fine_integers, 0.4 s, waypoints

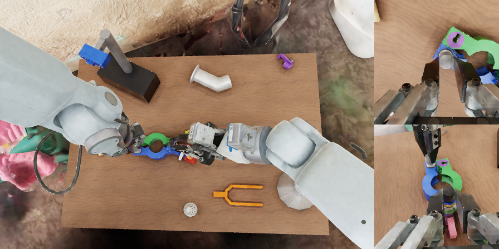R 319 -71 155, 13 84 -53, 99 -15 1, 14. L 308 21 144, 1 0 -100, 50 -86 0, 16. Camera 147 -199 967, 26 11 -96, 3 -99 -11
31945,-7133,15461,-17394,-15051,-9761,1426,30777,2087,14352,-30321,-8204,-112,1624

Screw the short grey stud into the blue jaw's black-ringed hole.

32035,-7221,15616,-17412,-15044,-9788,2926,30412,2058,14439,-30289,-8202,31,3124
